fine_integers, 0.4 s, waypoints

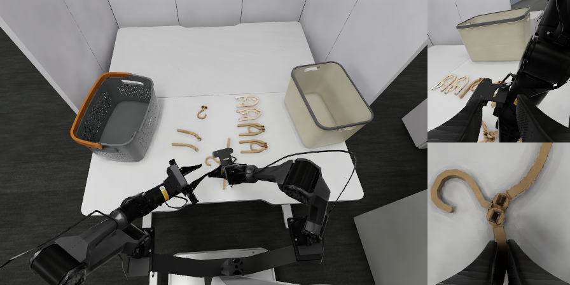R 272 -28 32, 45 8 -89, 17 -98 0, 10. L 184 69 239, 51 -84 -18, -86 -47 -21, 31. Camera -117 46 993, 48 -3 -88, -6 -100 0
27230,-2774,3188,-30066,-2661,-7291,1015,18353,6870,23915,16924,-12225,16006,3148

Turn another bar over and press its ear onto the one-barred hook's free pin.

27311,-2685,3262,-30040,-2577,-7270,0,18348,6859,23934,16922,-12222,16007,3232
